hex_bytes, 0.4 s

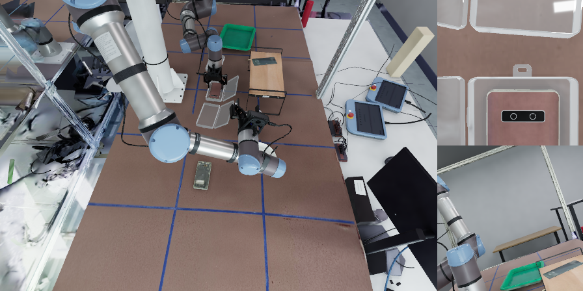R 128 681 681, 7 0 100, 94 34 -7, 88. L -13 950 1080, 0 100 0, -99 0 16, 81. Camera 991, 1 83 56, 100 -1 0

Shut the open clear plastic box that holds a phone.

80080080080080080000379B4E963481180E7FD000
